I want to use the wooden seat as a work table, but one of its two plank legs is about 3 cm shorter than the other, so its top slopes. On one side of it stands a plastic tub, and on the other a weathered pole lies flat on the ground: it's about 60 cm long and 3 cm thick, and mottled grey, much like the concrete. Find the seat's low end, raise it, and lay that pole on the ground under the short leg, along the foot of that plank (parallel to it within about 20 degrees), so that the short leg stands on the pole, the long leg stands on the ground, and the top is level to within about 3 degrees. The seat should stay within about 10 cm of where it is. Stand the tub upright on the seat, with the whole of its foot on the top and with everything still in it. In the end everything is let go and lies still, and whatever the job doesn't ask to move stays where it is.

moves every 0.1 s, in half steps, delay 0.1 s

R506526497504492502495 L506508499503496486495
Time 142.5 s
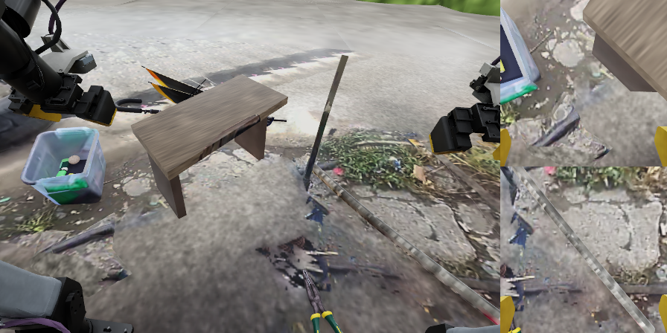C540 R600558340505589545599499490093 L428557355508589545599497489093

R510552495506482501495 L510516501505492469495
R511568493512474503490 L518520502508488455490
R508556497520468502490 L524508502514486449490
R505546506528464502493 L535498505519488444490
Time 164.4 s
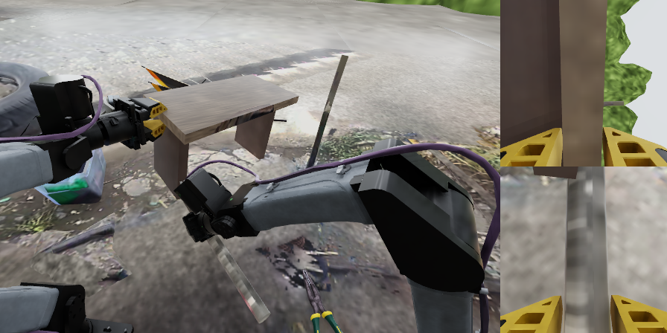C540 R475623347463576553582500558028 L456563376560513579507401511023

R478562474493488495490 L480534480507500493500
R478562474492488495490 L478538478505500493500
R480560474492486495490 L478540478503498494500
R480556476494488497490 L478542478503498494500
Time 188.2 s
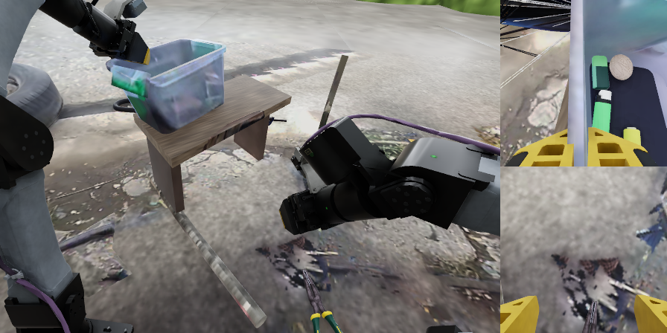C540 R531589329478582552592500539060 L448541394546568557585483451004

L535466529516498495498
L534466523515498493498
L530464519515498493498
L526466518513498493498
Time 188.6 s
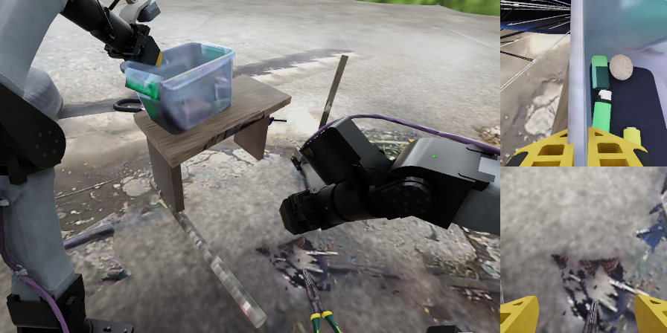C540 R531589329478582552592500539060 L453543398546568557585485449004

L522472518511498493498
L522474518509498493498
L520470518511498493498
L521464516513498491498
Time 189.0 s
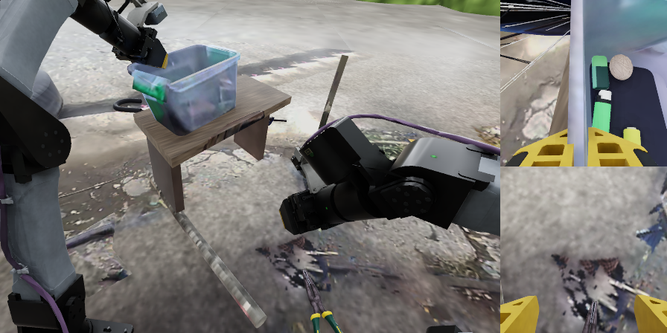C540 R531589329478582552592500539060 L455545400547569556584485448004

L519464512511498491498
L517462509511496491498
L513462507511496491498
L510462505511496491498
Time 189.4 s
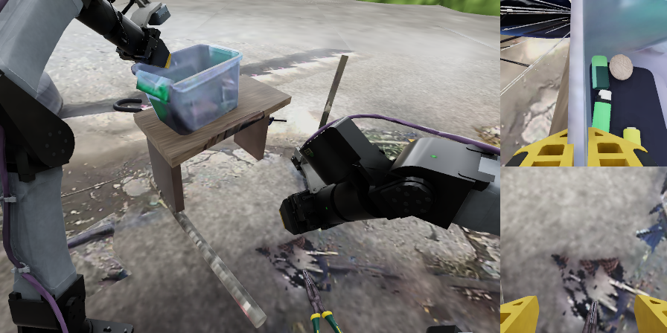C540 R531589329478582552592500539060 L456545401547568556584486447004

L510462505511496491498
L510462505509496493498
L508466503509498493498
L506470501508498495498
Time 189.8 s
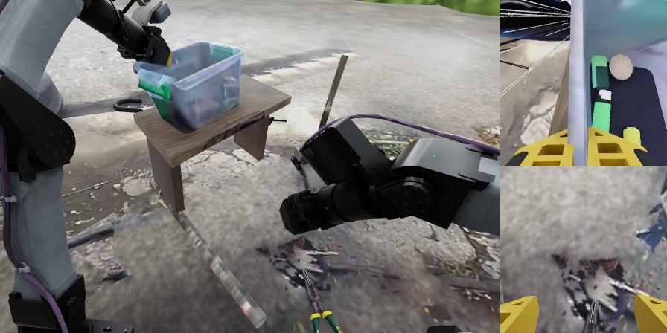C540 R531589329478582552592500539060 L457543402547566558584485448004

L502484498
L502486496
L502488496
L502494496
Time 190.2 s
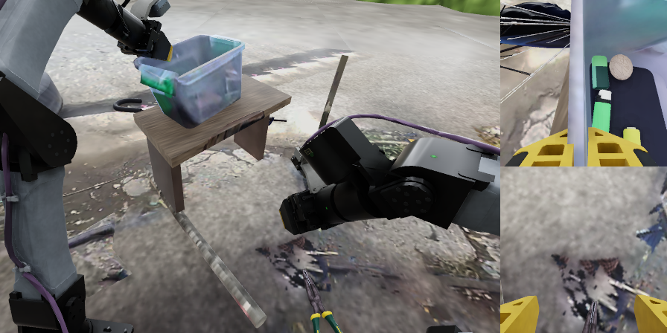C540 R531589329478582552592500539060 L458541402548564560585485449004

hold
L500504496
L500504496
L500504496
L500504496
L500504498
L500504498
L500504498
L500504498
L500504498
L500504498
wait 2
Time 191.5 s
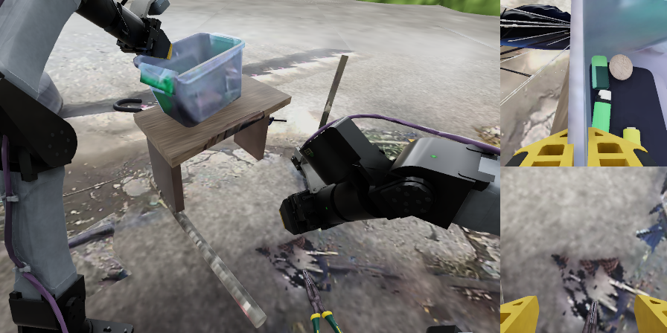C540 R531589329478582552592500539060 L458540402548564560585485449004

hold
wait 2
L504510500500506504498
L506518499501508506498
L508522499503510508498
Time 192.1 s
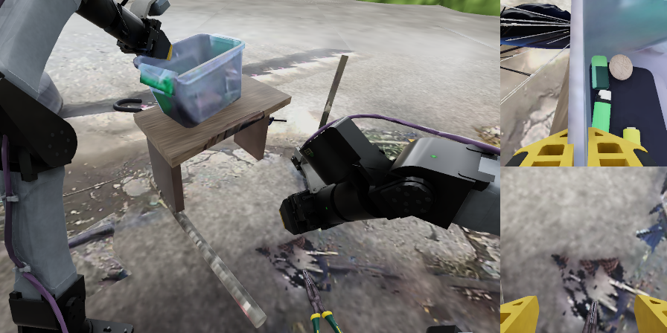C540 R531589329478582552592500539060 L458541402548565559584485448004

L508510499505508506498
L510490499510506503498
L510496499508504505498
L510498497508504505498
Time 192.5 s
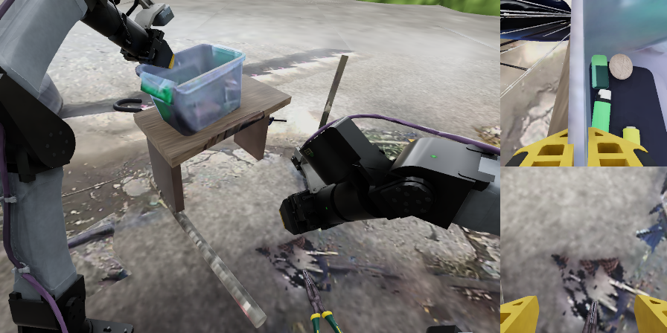C540 R531589329478582552592500539060 L458545402548567557583486446004

L508502497506502503498
L506506497504502504498
L506506497
L506506497
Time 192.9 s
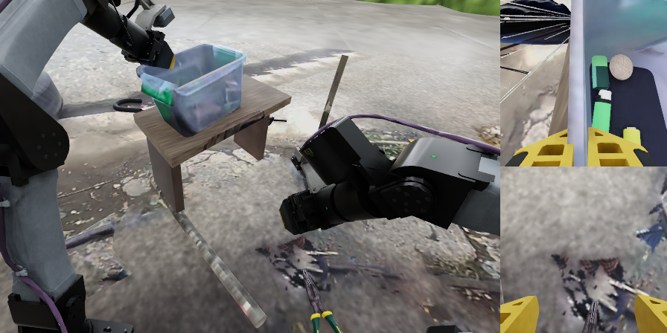C540 R531589329478582552592500539060 L458546402548566558583488445004

L506506497
L506506497
L506506497
L506506497
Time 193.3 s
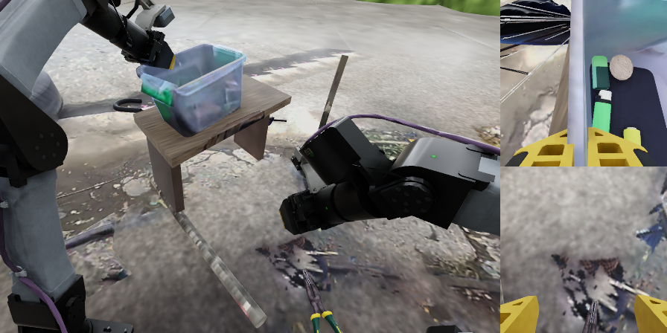C540 R531589329478582552592500539060 L458546402548565558583488445004

L506506497
L504506498
L502506496
L502506496
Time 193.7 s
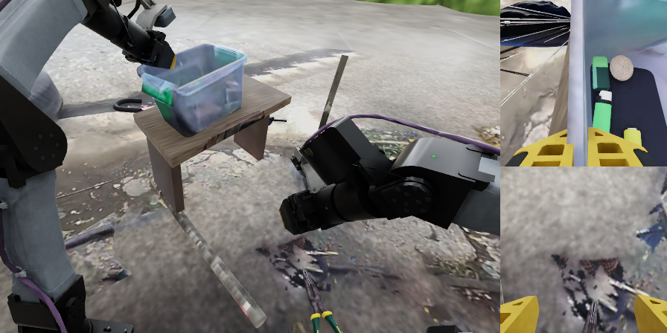C540 R531589329478582552592500539060 L459546402548565559582489444004

L500508498
L500508498
L500508498
L500508498
L500508498498500500540
L500508498498500500540
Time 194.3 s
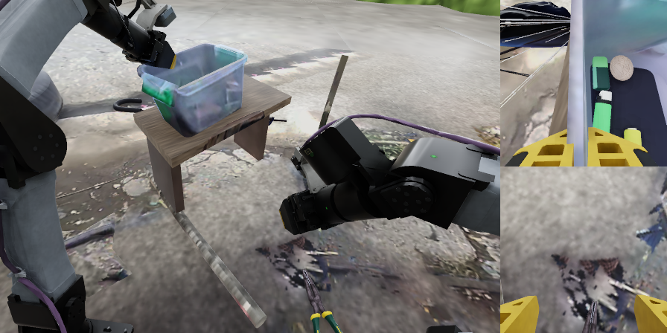C540 R531589329478582552592500539060 L459546402548565559582490444010

L496502498498498500540
L490494501500496498520
L488494501500496498512
L490494501
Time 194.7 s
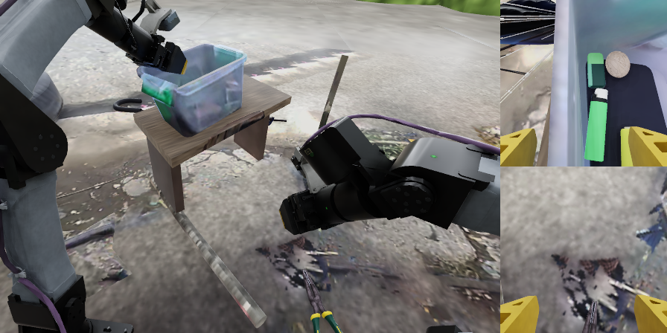C540 R531589329478582552592500539060 L461547401548566557582490443059

L490492501
L490494501
L492494501
L484454483511498493500
L473416464521498486500
L452408452525498486500
L437412449525500486500
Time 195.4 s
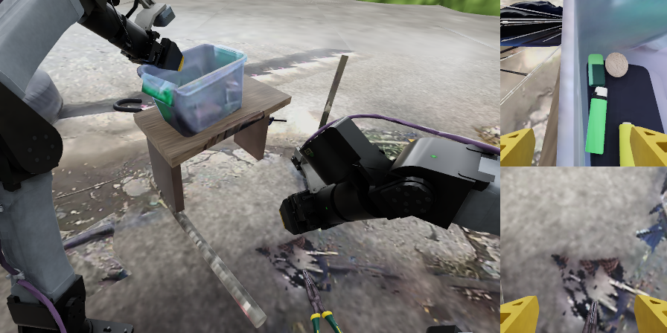C540 R531589329478582552592500539060 L458543399549564559582489444060

L438434459521502488500
L437460471517504490500
L438482475513508493500
L438484475514508495500
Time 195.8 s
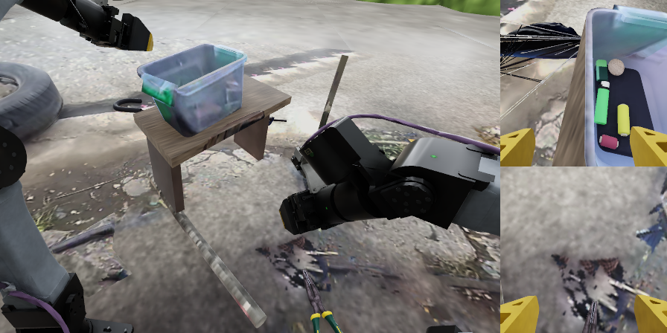C540 R531589329478582552592500539060 L446532391551555567583488446060

L460482481514510499500
L470482481514510499500
L476488480510512499500
L470494481508508499500
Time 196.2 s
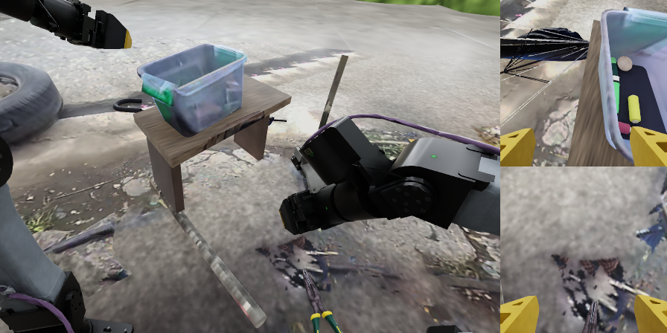C540 R531589329478582552592500539060 L437530388552551569583489445060

L472496482506508499500
L482498481506508499500
L488498483504508500500
L488498483504506500500
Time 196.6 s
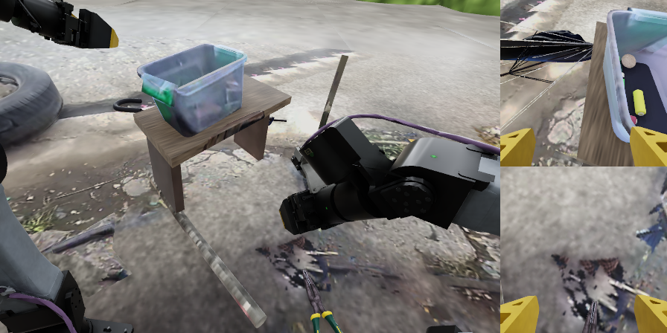C540 R531589329478582552592500539060 L432530387553549570583489445060

L489498485504506500500
L487498485504506500500
L489498485504506500500
L495498488504506500500
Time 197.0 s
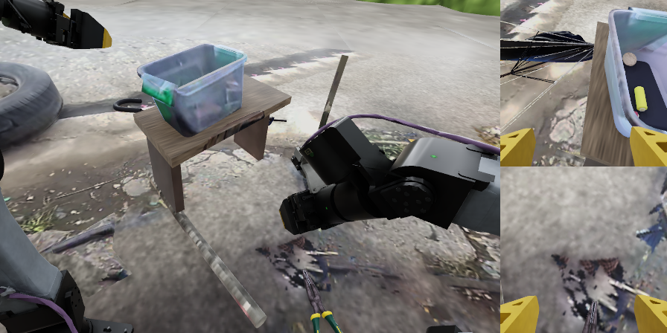C540 R531589329478582552592500539060 L429530385553548570582490444060

L499498490502506500500
L503498492502506500500
L501498492
L501496494
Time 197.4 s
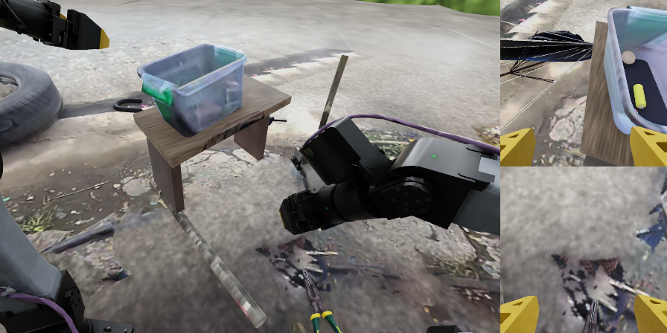C540 R531589329478582552592500539060 L429530385554548569582489444060

L500496496
L500496496
L502498498
hold
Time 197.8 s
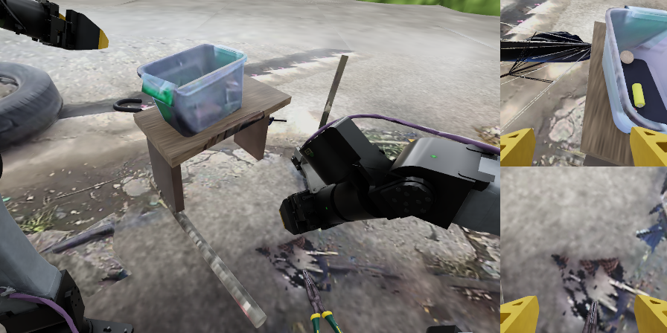C540 R531589329478582552592500539060 L429530384555547569581490442060

hold
hold
hold
hold
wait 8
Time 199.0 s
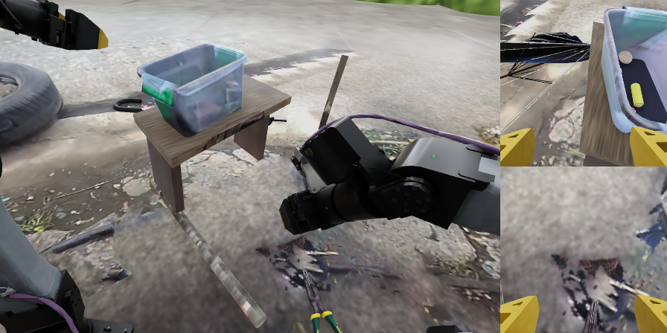C540 R531589329478582552592500539060 L429529384555547569581490442060

done
